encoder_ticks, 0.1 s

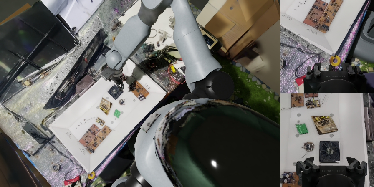R joints -140 -69 64 102 80 -23 -13, 402 -68 115, 2 26 -97, 100 -9 0, 92. L joints 139 -42 -82 -109 0 5 68, 169 487 116, 17 -28 -95, -90 -43 -3, 59. Camera 101 35 1076, 14 -17 -97, -78 -63 0
453,1264,2777,3205,2956,1785,1902,92,3630,1567,1113,813,2047,2104,2823,59

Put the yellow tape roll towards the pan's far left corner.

453,1264,2777,3205,2956,1785,1902,92,3642,1589,1138,813,2076,2091,2816,58
